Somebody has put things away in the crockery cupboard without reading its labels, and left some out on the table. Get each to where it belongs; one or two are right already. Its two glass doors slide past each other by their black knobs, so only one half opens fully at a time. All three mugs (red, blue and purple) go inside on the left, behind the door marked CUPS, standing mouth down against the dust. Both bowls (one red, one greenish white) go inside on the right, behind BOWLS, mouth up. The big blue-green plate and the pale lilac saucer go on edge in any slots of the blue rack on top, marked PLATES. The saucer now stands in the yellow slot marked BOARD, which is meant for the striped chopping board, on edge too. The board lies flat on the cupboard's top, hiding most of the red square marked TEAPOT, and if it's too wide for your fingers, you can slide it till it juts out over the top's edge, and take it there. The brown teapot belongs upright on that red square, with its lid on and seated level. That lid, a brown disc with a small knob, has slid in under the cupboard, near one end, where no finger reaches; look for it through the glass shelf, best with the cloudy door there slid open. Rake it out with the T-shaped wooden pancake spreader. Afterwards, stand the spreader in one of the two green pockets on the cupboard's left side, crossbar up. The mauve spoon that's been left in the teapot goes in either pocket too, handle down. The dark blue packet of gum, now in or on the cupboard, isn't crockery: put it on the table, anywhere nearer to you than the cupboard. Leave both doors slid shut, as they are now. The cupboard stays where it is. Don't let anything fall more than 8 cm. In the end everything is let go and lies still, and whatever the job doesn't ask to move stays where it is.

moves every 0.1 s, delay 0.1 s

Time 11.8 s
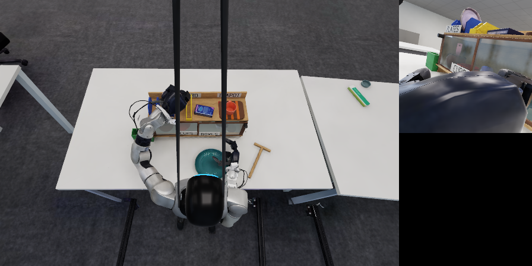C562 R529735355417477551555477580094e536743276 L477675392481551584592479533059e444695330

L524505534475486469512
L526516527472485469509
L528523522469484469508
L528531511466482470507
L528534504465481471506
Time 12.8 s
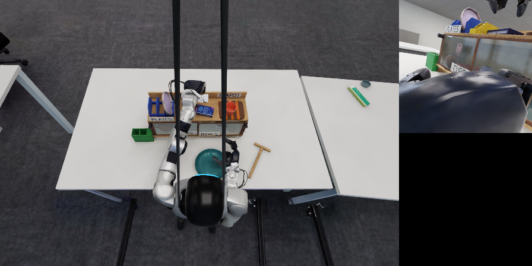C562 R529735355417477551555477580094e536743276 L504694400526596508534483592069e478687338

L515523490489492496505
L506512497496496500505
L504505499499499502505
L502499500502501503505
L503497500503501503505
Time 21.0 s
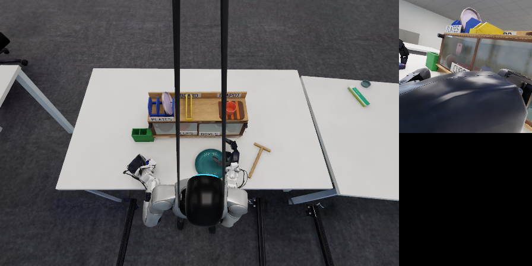C562 R529735355417478551555477580094e536743276 L437757339528594521443499582069e451735275

L492476494501500501505
L489472492501500501505
L497474496500507504494
L506478501499514508494
L518487507498525513485
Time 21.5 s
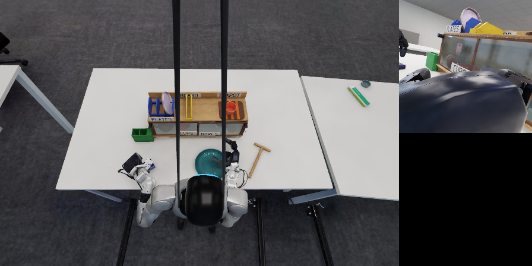C562 R529735355417478551555477580094e536743276 L435747337526595519447497585069e445732275

L524494511498532518486
L529500513500538520478
L533502514502541519484
L536503514504543518479
L538503514506544517485
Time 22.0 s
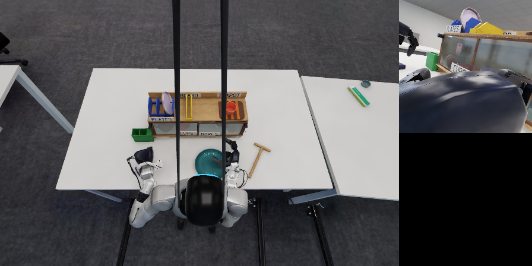C562 R529735355417478551555477580094e536743276 L446745342506599512499488599045e439727275

L540505512508545514490
L541504511510545512500
L543504509511545508500
L543503508511545505500
L544502504511546501500
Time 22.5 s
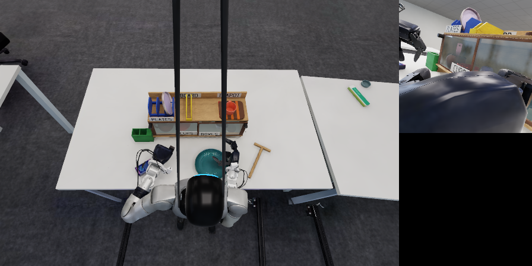C562 R529735355417478551555477580094e536743276 L464746347498596528565480573034e433722280

L544502501511545499500
L546501496510545494500
L547501494509545492500
L545502490506542491500
L545504488503538491500
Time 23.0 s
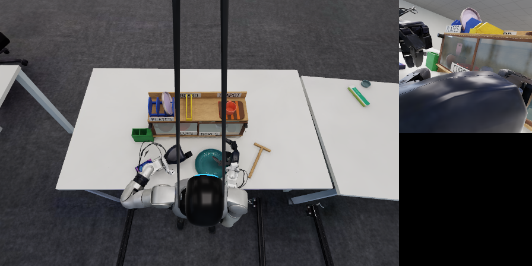C562 R529735355417478551555477580094e536743276 L484745347527588538594467509034e432721293

L533512492501526493500
L522518497499516495500
L509514501499507498500
L503506503
L500500502
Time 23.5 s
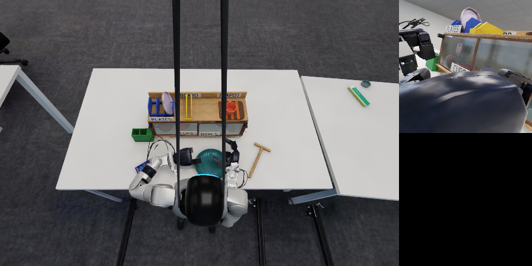C562 R529735355417478551555477580094e536743276 L496750344545585528589460478034e437725304

L500497503
L500496503
L500496503
L500496503
L500497503
L500498502
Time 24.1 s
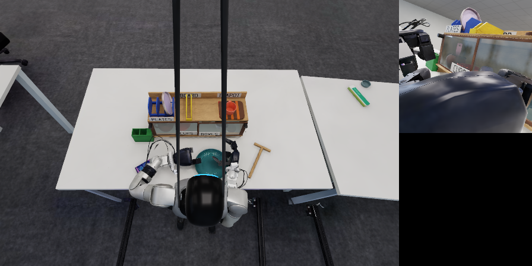C562 R529735355417478551555477580094e536743276 L496750344545585528589460477034e437725304

hold
hold
hold
L504507501
L506514503
L507520504
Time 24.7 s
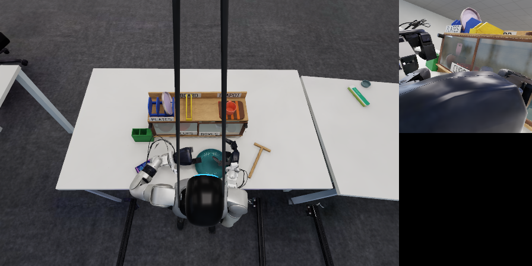C562 R529735355417478551555477580094e536743276 L497750344547584527588458478034e438725305

L506522505
L506519504
L504516503
L502511501500500502468
L500507500500500502468
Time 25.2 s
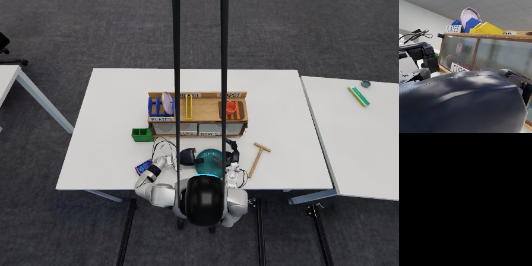C562 R529735355417478551555477580094e536743276 L500757346547584528588458478028e442728306

L500504499500500501480
L500502499500500501495
L500503499
L500503499
L499503499
L499502499
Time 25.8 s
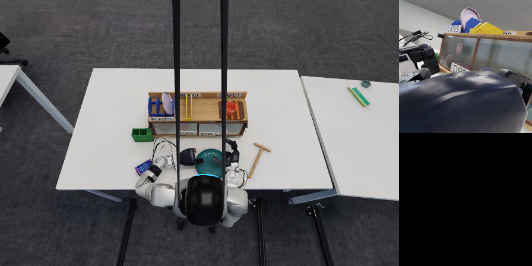C562 R529735355417478551555477580094e537743276 L500758346547584528588458479007e442728307

L499502499
L499502499
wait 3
R509497497504498493500 L499493499
R517494494508496486500 L500484499
R531487488514492474500 L500475499
R539481484518488466500 L502469500
R544477482517487461500 L503462501501501496497
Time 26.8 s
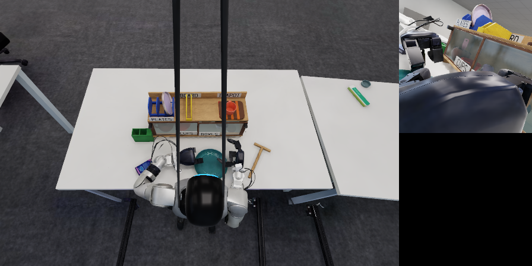C562 R535733352410493542541458581094e545742275 L499754346543586527590462479006e440727306

R545476483515487460500 L504458501501501496498
R536480487510491469500 L504459501501501496498
R528484491507494478500 L504463500501500495499
R516490495503498490500 L503475501501500495499
R510494498502500496500 L503483502501500495500
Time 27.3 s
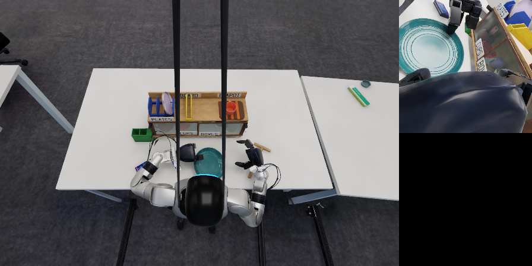C562 R549726346409531527501436577094e563736276 L499743346542587527590463479004e438724307

R506496500 L503489503501500496500
R506496500 L503490502501500497500
R506497501 L502491502501500497500
R506497501 L503491502502500496500
R505498501 L502493502501500497500
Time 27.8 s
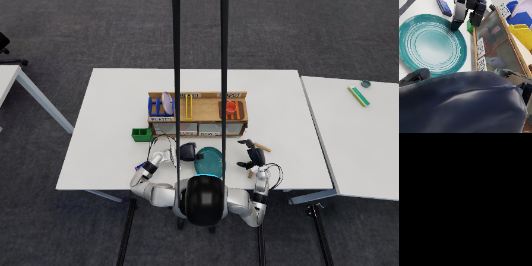C562 R551725345410534527498435576094e564736276 L500740346544586527590461479004e437723308

R503498500 L501495501
L501498500
hold
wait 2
L496495501498498501500
L493490501496495503500
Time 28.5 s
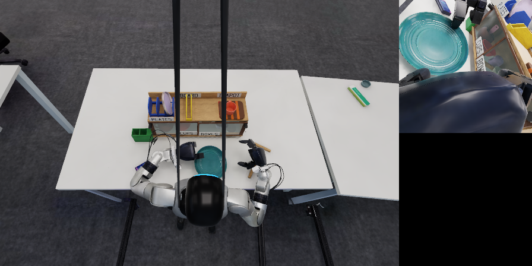C562 R552724345410534528499435576094e564735276 L500738346545585527589459479004e437722308

L486478501491490506500
L481469502488487509500
L474461501485485512500
L471457500483485515500
L463449499487483520500
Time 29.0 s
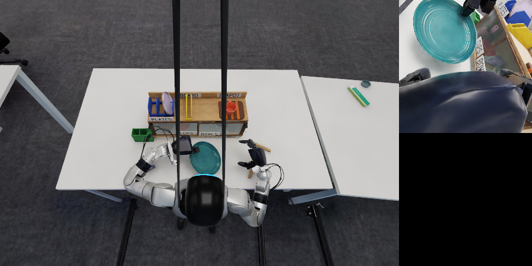C562 R552724345410534528498435576094e564735276 L493729347530593522595470496004e432716308

L457444498491482524500
L453440497502482528500
L452439496511483529500
L450440496520481531500
L449440497526480531500
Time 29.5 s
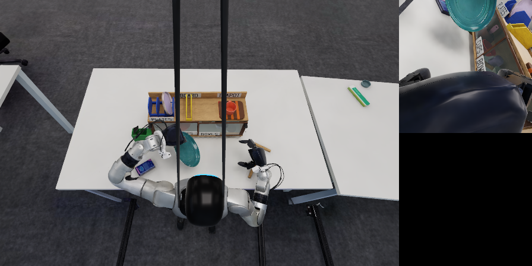C562 R552724345410534528498435576094e564735276 L474704347486596524597509522004e426692308

L451440500530478528500
L453439503532478525500
L458444512532479519500
L463449518531482515500
L468457526529487512500
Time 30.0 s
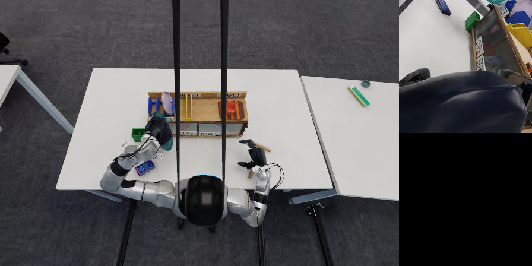C562 R552724345410534528498435576094e564735276 L455676348439559553577526559004e426679299

L472463532527490511500
L477470536523493511500
L479474538521494511500
L482481539517496513500
L483486540514496514500
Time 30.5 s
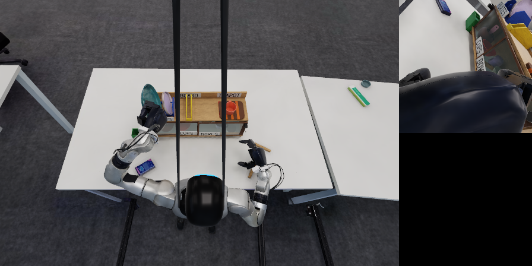C562 R552724345410534528498435576094e564735276 L450662362431526567572512569004e427681307

L486491539511497516500
L487494538509496518500
L488501528506496516500
L488508519504496512500
L489506509503496507500
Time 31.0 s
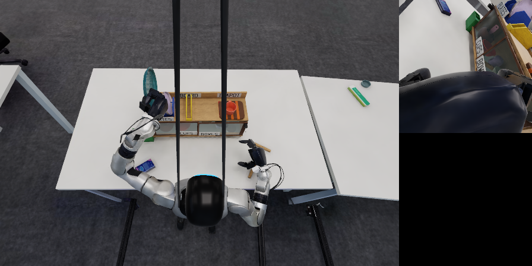C562 R552724345410534528498435576094e564735276 L449661378430502572571519568004e430684315

L492499504503496503500
L494495501503497501500
L493495500502497500500
L493495500502496500500
L492495500502496500500
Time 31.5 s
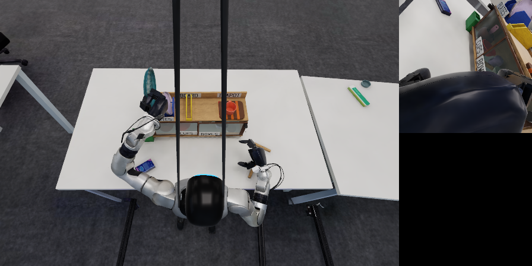C562 R552724345410534528498435576094e564735276 L449663379431498572570521568004e430685315

L493496500502497500500
L495498500
L497499500
hold
hold
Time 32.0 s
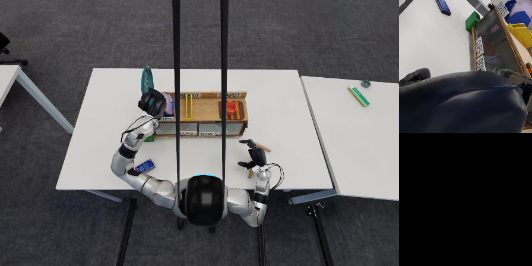C562 R552724345410534528498435576094e564735276 L447662379429497570568520570004e430686314

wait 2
L501509500501500499500
L502518500501501498500
L503524499502502499500
L503524499503502499500
L503523498503501500500
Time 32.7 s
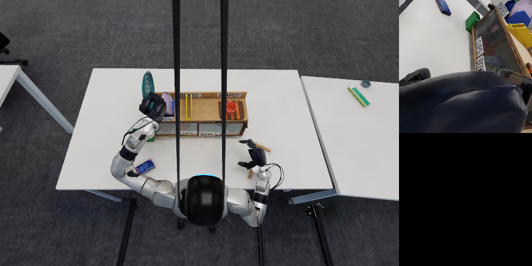C562 R552724345410534528498435576094e564735276 L446671380428499570568520570004e428690313

L504521498503502500500
L505517499503502500500
L505513499503501500500
L504505499
L503501499
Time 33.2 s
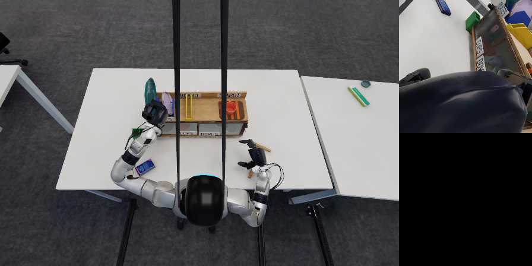C562 R552724345410534528498435576094e564735276 L446680380429498570569518570004e427696310

L503500499
L503500499
L503500500
hold
hold
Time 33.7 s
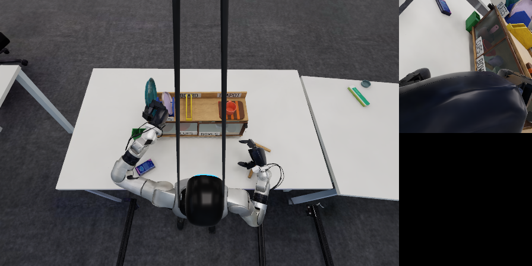C562 R552724345410534528498435576094e564735276 L447680379429497570569517570004e427696310

hold
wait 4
L500500500500500500534
L500500500500500500534
L500500500499501500524
L500501500499501500517
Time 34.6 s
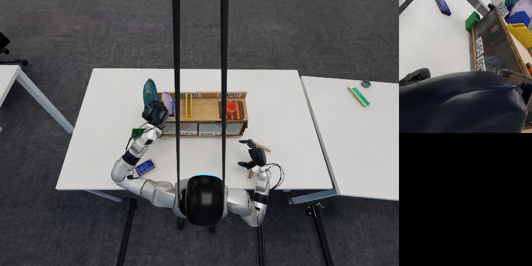C562 R552724345410534528498435576094e564735276 L447680380429497571569517570018e427696310

L499501500499500500512
L499501500500500500509
L499501500500500500507
L499501500500500500506
L499500500500500500506
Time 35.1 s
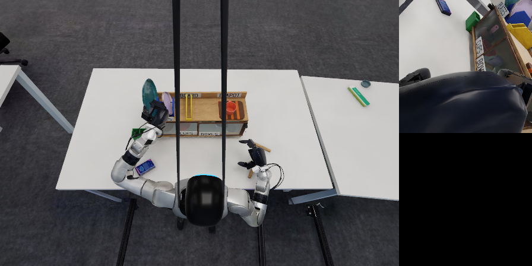C562 R552724345410534528498435576094e564735276 L447680380430497571570517570026e427696310

L500500500500500500506
L507500493500500500506
L514500486500499500505
L521500481499501500505
L523501480498501500505
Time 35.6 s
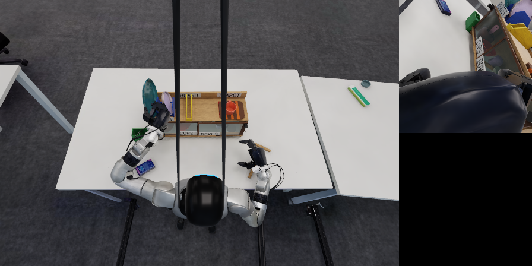C562 R552724345410534528498435576094e564735276 L450680377429497570569517570027e426696309

L517511482494505502507
L510521484490508504507
L499531490485512505509
L495532495482516505508
L493532498482517501509
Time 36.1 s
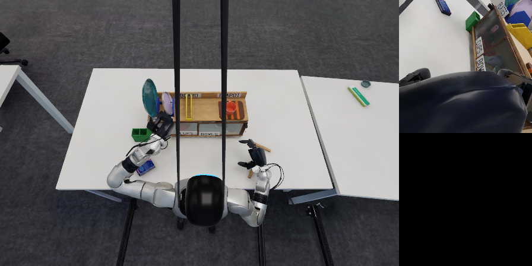C562 R552724345410534528498435576094e564735276 L454687370435502576573528562028e425694304

L493529500483517497509
L492529500484517492510
L491528499485517489509
L488529496487517485507
L487529494489517481506
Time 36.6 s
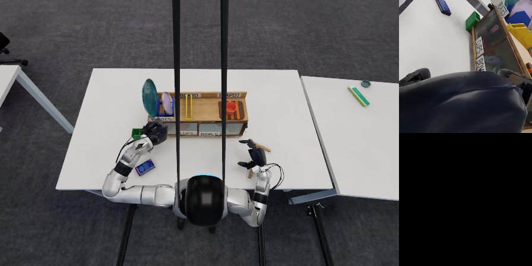C562 R552724345410534528498435576094e564735276 L450703368460530587589536528034e423694295

L484529493492515479506
L482527493496513479506
L485524500498509484506
L488521508500506489505
L494517515499503495505
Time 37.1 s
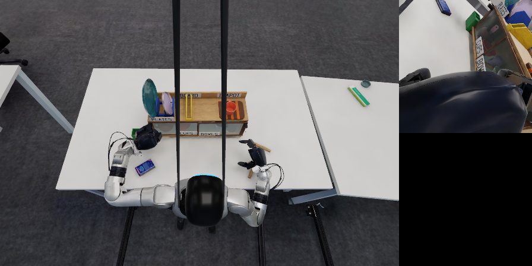C562 R552724345410534528498435576094e564735276 L443714367489545589599510507035e423701293

L496514517498501498505
L498512513498500500505
L498513509497500500505
L499510504498500500474
L500505502498501500474
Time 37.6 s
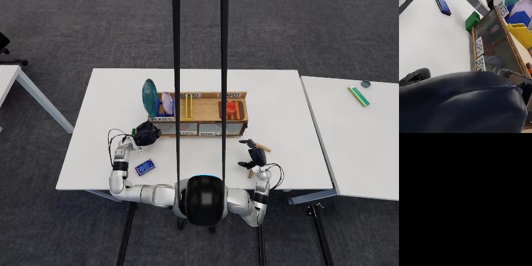C562 R552724345410534528498435576094e564735276 L442719374492545589600507506033e425705299

L502503499499501500482e499496500
L502502499499501500492
hold
hold
hold
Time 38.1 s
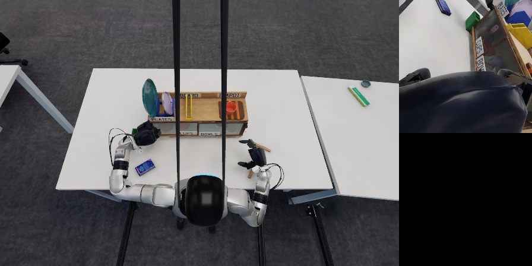C562 R552724345410534528498435576094e564735276 L442719374493545589600508504015e425704300

hold
hold
hold
hold
hold
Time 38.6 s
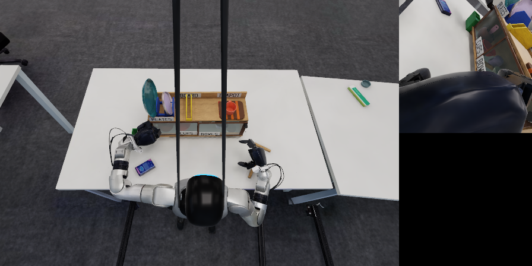C562 R552724345410534528498435576094e564735276 L442719374492546589600507505015e425704300

L510501500
L520501501
L540501502
L553501503
L562501503
L563501503
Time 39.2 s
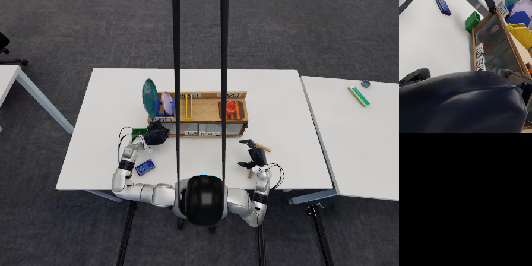C562 R552724345410534528498435576094e564735276 L456719374493546589600508504015e426707302

L563501503
L563501503
L558501503
L554502503500499501500
L542501502
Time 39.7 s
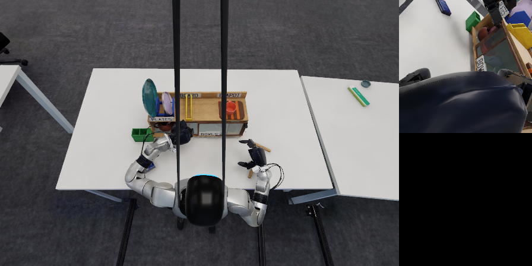C562 R552724345410534528498435576094e564735276 L484719375494547588600506503015e434715313

L533501502
L521501501
L517501501e507498509
L507500498501500500531e500495504
L502499495500500500531
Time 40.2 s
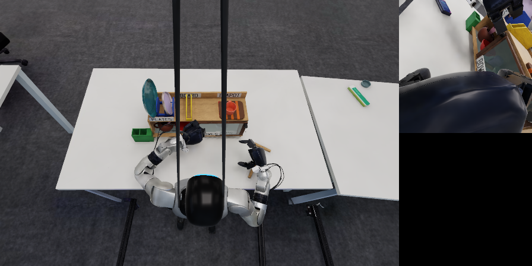C562 R552724345410534528498435576094e564735276 L496720375492547588600508504017e441717320

L501495495501500498523
L504493497502501498516
L504493499502501498511
L504494500502501498508
L504494500502501498507
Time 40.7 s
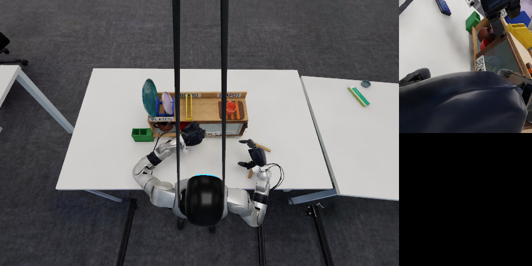C562 R552724345410534528498435576094e564735276 L495721374491548587599509506035e440716319

L504494500502501498506
L503494500502501498506
L503495500502501499506
L502497500501501499506
L501498500501500500505
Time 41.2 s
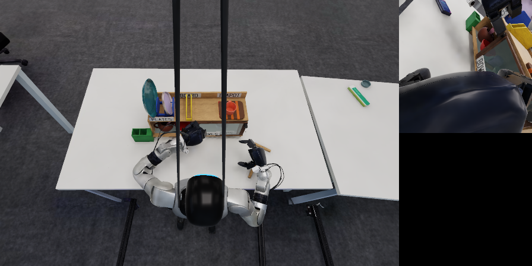C562 R552724345410534528498435576094e564735276 L496719374492547588600508505036e441716320

L500499500500500500505
L500500500500500500505
L499500500500500500505
L499500500500500500505
L499501500500500500505
L499501500500500500505
L500501500500499500505
L501495493500499500505
L503489485500499500505
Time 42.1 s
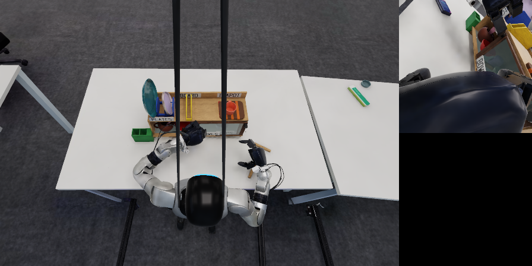C562 R552724345410534528498435576094e564735276 L496719374493547588600507504037e441716320

L503490477498499498500
L501495474496498496500
L494508479493493489500
L488516484490488483500
L482525491487481477496
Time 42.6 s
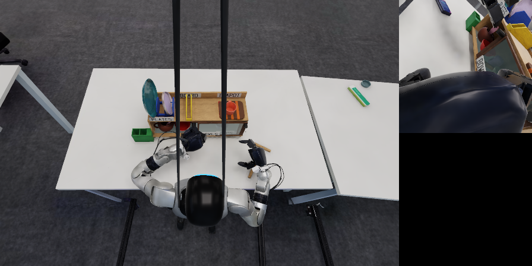C562 R552724345410534528498435576094e564735276 L494718365490553584599500511037e439719315

L480527495486477474500
L477530499486473471500
L476531500487472471500
L476531504488471473500
L478529507490472475500
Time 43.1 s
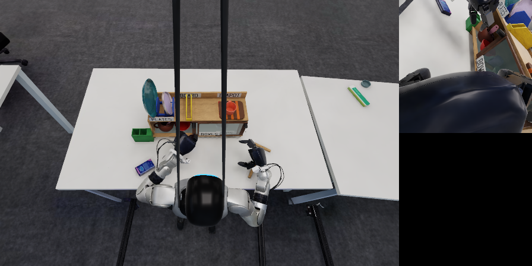C562 R552724345410534528498435576094e564735276 L485732364489576564580468551037e444732300

L483525515492473478500
L486523521494475481500
L493514523496482487500
L498507522497488492500
L502503513499495497500
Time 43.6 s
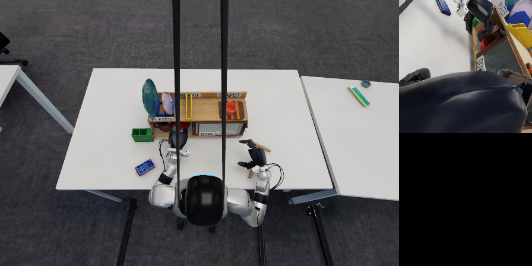C562 R552724345410534528498435576094e564735276 L479740372493585552543456579037e455738299

L503503504
L503502499e497499502
L505500499
L507500498
L509501498
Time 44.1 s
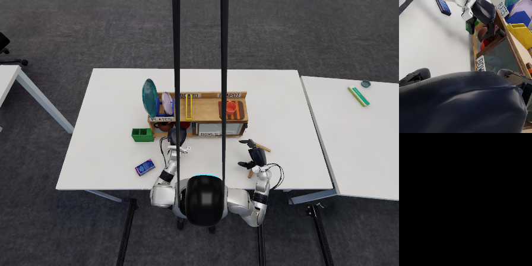C562 R552724345410534528498435576094e564735276 L478741375492586551538456581037e457737302

L506500498
L503500499
L502500499
hold
hold
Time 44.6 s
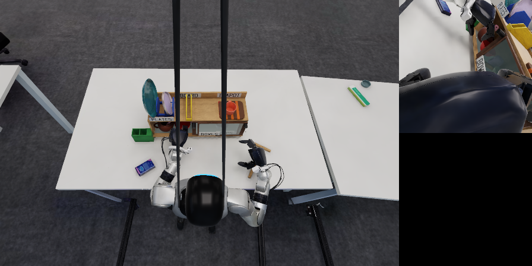C562 R552724345410534528498435576094e564735276 L479741374493586551540456580037e457738302

hold
hold
L500499510
L500499519
L499500522
L497503518
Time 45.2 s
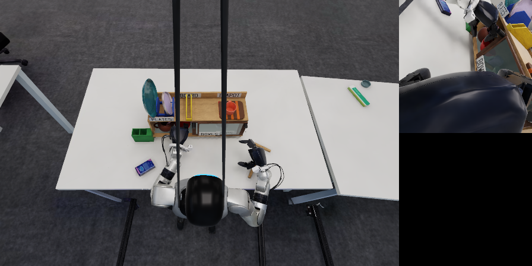C562 R552724345410534528498435576094e564735276 L480740378493585552540455580037e457737305

L492507514
L487510512
L486510510
L487508510
L493504507500500499464
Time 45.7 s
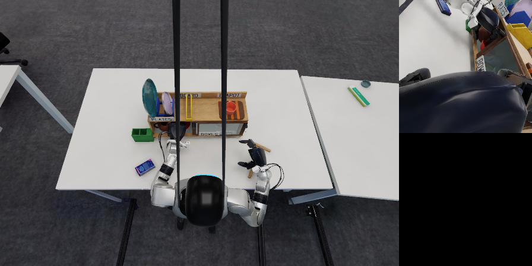C562 R552724345410534528498435576094e564735276 L476744384493586551540456580037e457735308

L496502504500500500464
L499499502500500500477
L499499502500500500493
L499499502
L499499502
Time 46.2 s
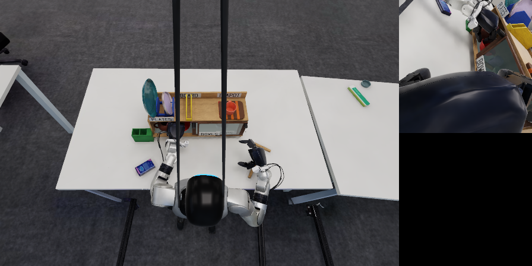C562 R552724345410534528498435576094e564735276 L475745385493586551540456580004e456735308

L499499501
hold
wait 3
L501496498
L502492495
L502492489
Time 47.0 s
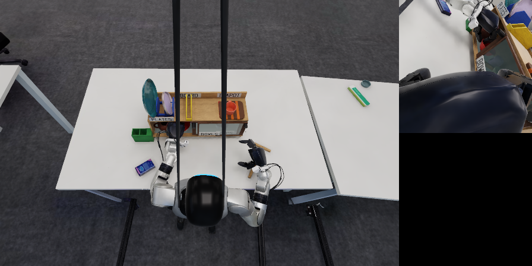C562 R552724345410534528498435576094e564735276 L475744385494586550540456581003e456735308

L502497485
L502499482
L502498481
L502496479
L502496479
